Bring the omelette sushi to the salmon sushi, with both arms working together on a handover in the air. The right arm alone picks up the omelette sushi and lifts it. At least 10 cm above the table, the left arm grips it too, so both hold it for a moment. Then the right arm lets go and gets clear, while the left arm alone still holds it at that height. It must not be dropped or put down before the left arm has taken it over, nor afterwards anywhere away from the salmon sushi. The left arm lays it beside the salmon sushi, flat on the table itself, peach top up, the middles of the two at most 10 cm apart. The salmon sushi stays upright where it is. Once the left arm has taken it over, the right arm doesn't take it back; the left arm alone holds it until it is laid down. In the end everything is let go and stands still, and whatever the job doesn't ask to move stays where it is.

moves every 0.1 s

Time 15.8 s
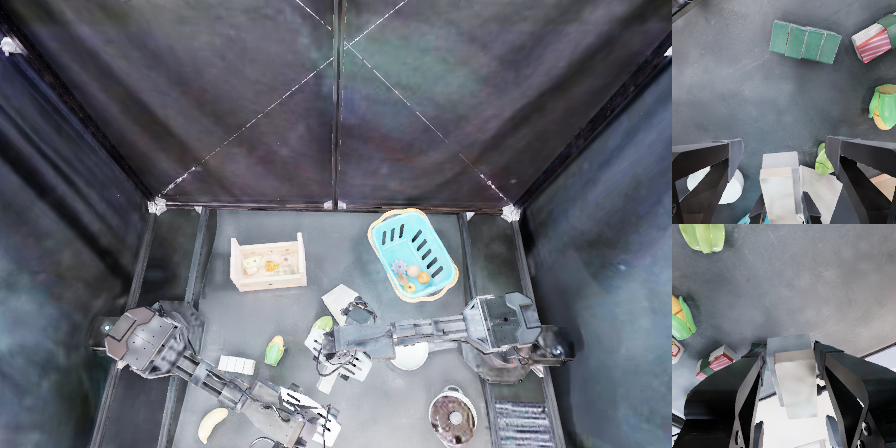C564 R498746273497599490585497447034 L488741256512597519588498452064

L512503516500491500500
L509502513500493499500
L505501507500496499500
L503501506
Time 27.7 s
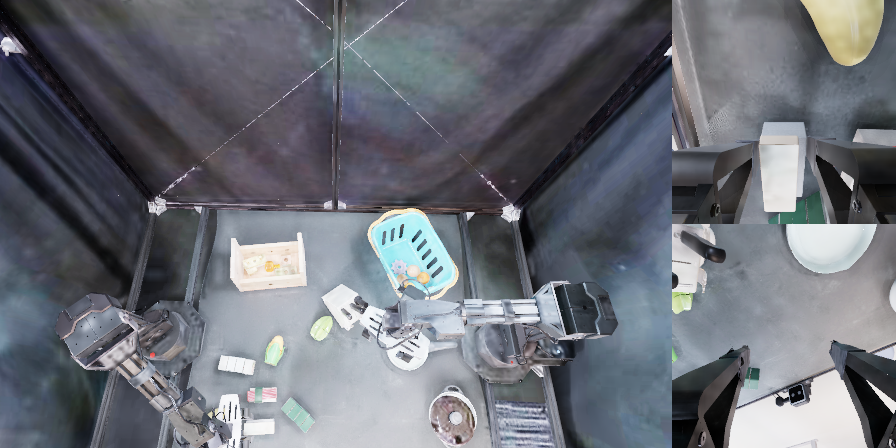C564 R528736284497599490585497447062 L446779240524597499506498400033

L497506502
L497506502
L497506502
L497506502
L497506502
L497506502
L497506502
L497506502
L497506502
L497506502
L497506502
L497506502
L498503501500499502522
L499501500500499502522
L499499500500499501518
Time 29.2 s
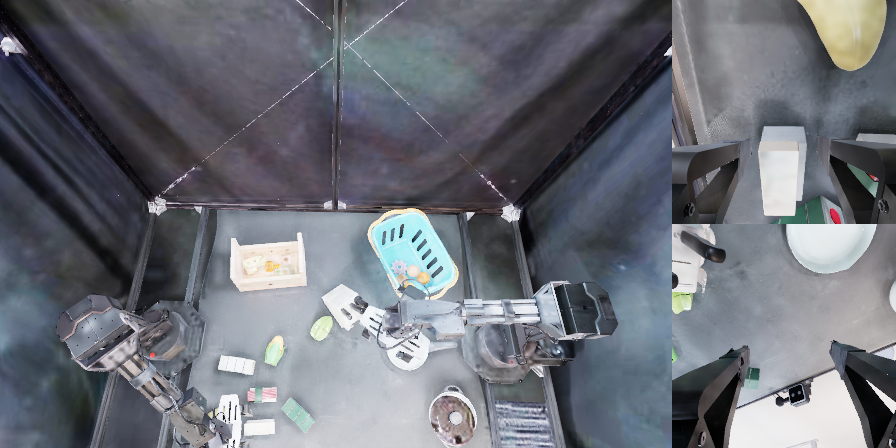C564 R528736284497599490585497447062 L445780240523597500506498400052

L501497500
L502486499
L502475499
L503456497
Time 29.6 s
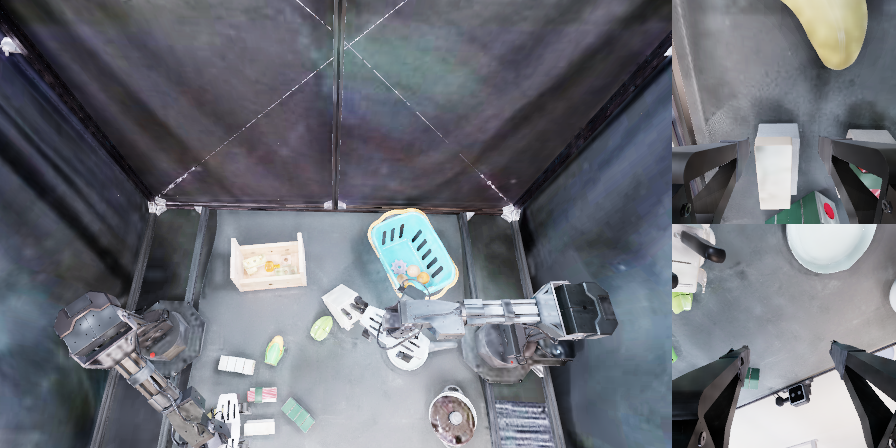C564 R528736284497599490585497447062 L444776241522598501506500400054

L503444496
L493441495
L484443494
L477451493
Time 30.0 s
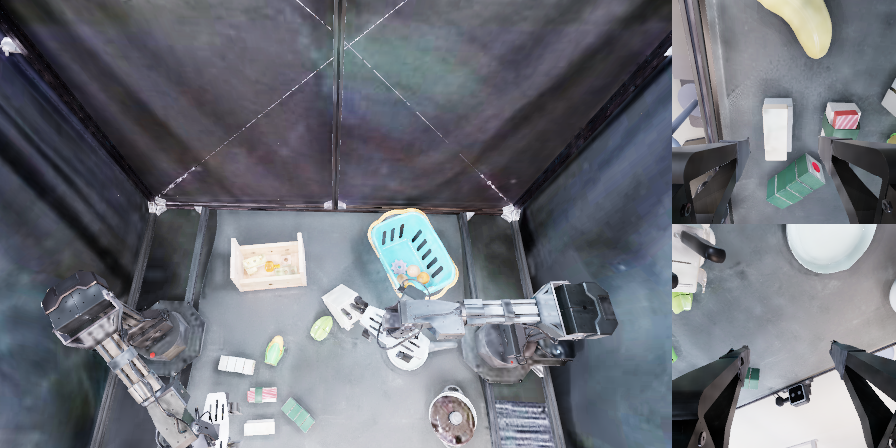C564 R528736284497599490585497447062 L441759241522598502507500400054

L475458493
L484473495
L494484496
L500491497
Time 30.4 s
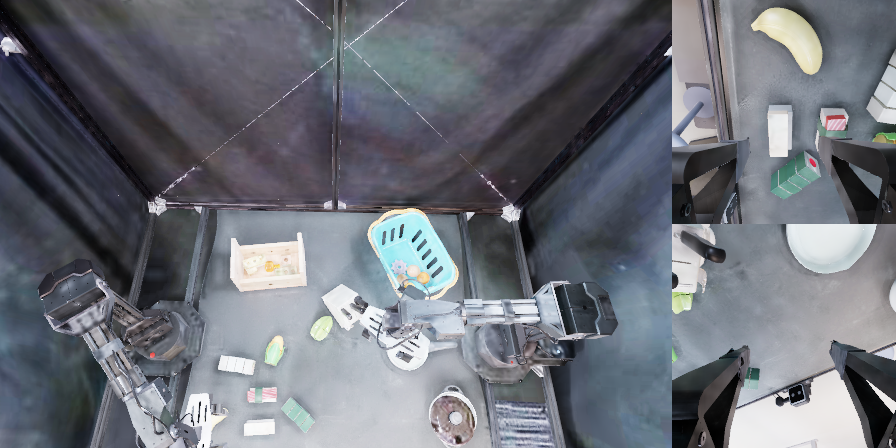C564 R528736284497599490585497447062 L435753240522598501506500400054

L502493497
L502493496
L502493497
L502493497
L502493497
L502493497
L502493497
L502494497
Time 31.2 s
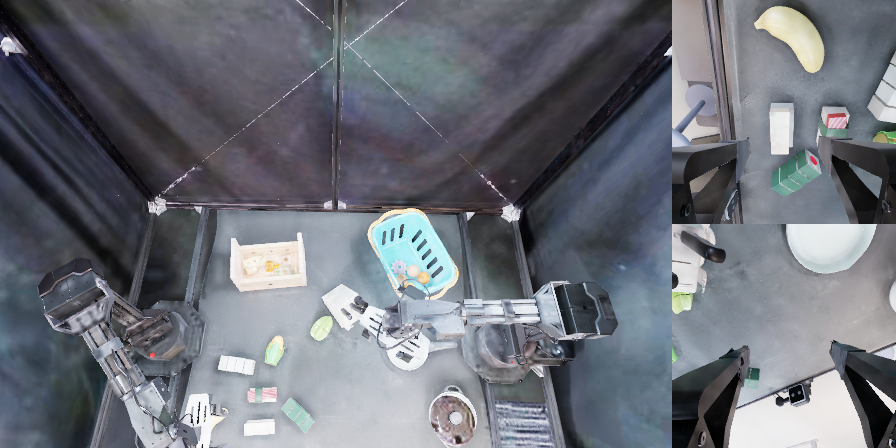C564 R528736284497599490585497447062 L435751240523597500506499400054

L501496498
L501498499
hold
hold
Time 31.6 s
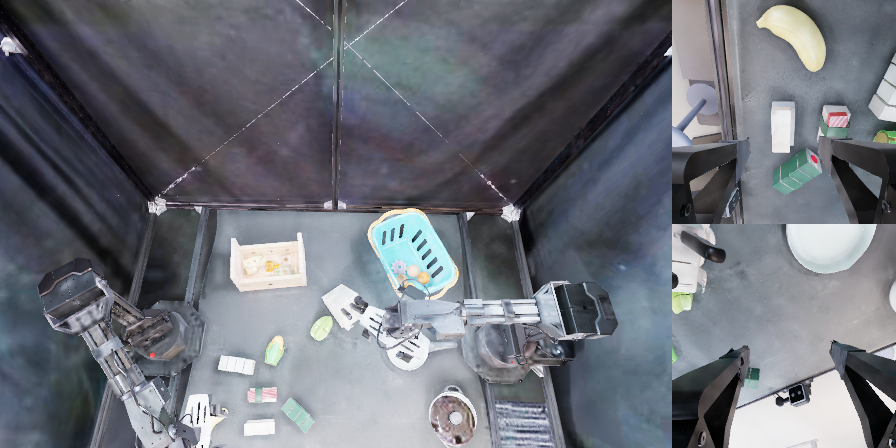C564 R528736284497599490585497447062 L435751240523597500507498400054

hold
hold
hold
hold
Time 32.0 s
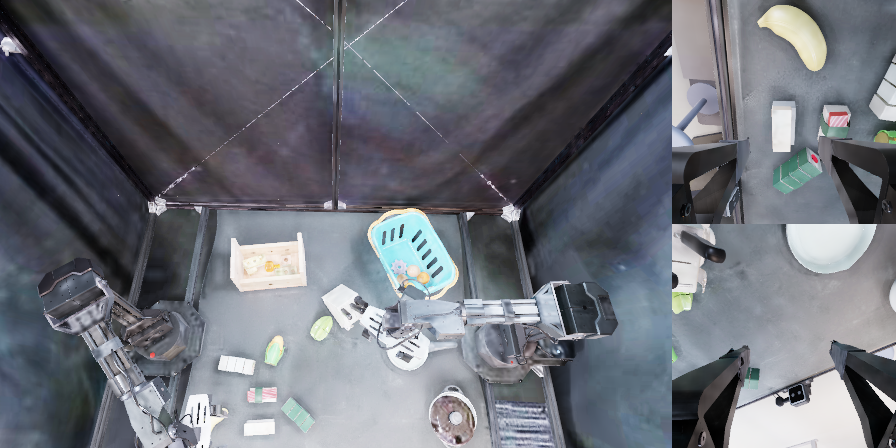C564 R528736284497599490585497447062 L435751240523597500507498400054

hold
hold
hold
hold
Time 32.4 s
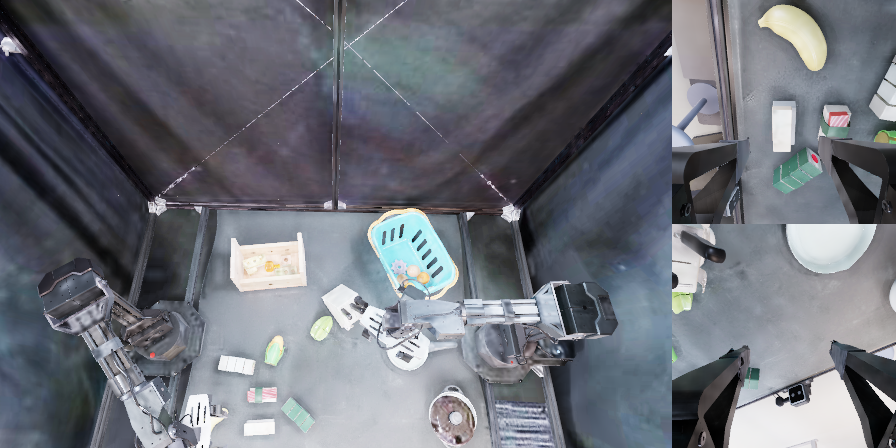C564 R528736284497599490585497447062 L435751239523597500507498400054

done
